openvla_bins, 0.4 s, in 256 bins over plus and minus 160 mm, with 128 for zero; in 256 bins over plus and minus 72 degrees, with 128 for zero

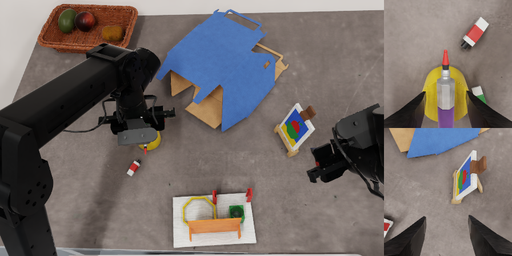R 251 37 562, -21 -12 97, 92 -36 16, 42. L -119 13 734, 5 50 86, -100 9 0, 40. Camera 710, -5 -50 -87

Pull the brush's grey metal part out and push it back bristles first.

128 128 128 128 128 128 121 128 132 135 128 128 128 108
